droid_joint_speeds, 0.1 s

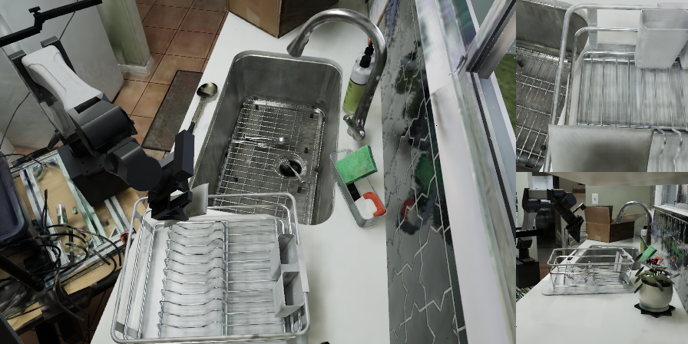R joints -81 116 115 -61 -30 -43, 132 -450 437, 56 -32 -76, -50 -86 -1, 64. Camera 36 -862 1093, 34 48 -81, 82 -57 0

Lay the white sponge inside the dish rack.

[-0.17, 0.45, 0.56, -0.26, 0.03, -0.13, 0.32]
